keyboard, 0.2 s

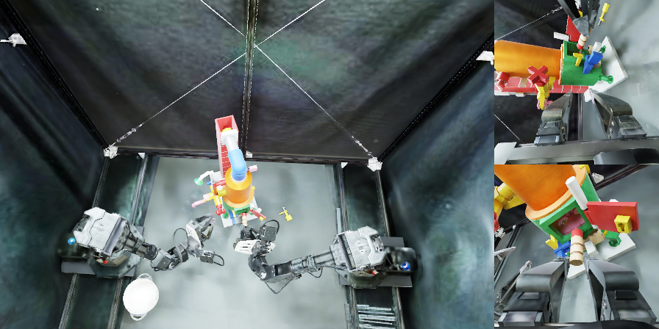R 37 1115 293, -30 44 85, 86 50 5, 15. L -84 1112 325, 66 19 73, 5 95 -29, 32. Camera 1226, 4 90 44, 100 -4 0

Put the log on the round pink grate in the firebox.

R> a1 r1 w10 x6 L> a1 w1
